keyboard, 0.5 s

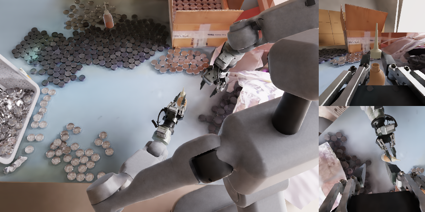R 189 970 658, -27 96 -7, -76 -16 63, 47. L 107 1114 739, 40 -11 91, 91 0 -41, 23. Camera 1243, 0 85 52, 100 0 0

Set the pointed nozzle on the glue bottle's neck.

R> x1 L> a1 f15 x23
